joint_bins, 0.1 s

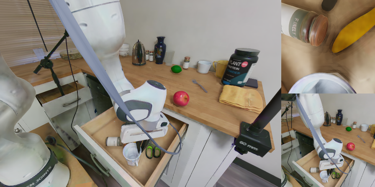R joints -37 12 7 -154 -1 157 -41, 309 -173 -129, -17 10 -98, 83 -52 -20, 5. Camera 72 -375 376, 66 54 -53, 63 -78 -1

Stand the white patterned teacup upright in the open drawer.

128 128 128 128 128 128 128 0
